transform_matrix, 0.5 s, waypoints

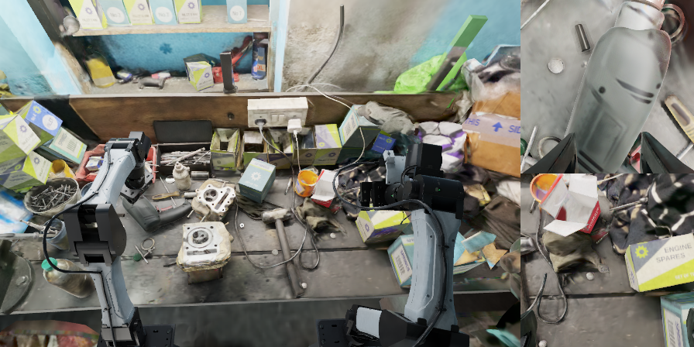R 276 -352 306, 49 1 -87, -1 -100 -1, 98. L 404 356 115, -3 29 -96, 90 -41 -15, 41. Camera -98 -24 965, 57 -3 -82, -3 -100 1
right matrix: 0.874 -0.009 0.486 0.276 -0.015 -1.000 0.008 -0.352 0.486 -0.014 -0.874 0.306; gripper: 0.098
left matrix: 0.432 0.901 -0.029 0.404 0.867 -0.406 0.287 0.356 0.247 -0.149 -0.957 0.115; gripper: 0.041

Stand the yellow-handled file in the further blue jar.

right matrix: 0.873 -0.009 0.487 0.276 -0.015 -1.000 0.008 -0.352 0.487 -0.015 -0.873 0.306
left matrix: -0.110 0.983 0.144 0.431 0.973 0.077 0.217 0.316 0.202 0.164 -0.966 0.099; gripper: 0.042
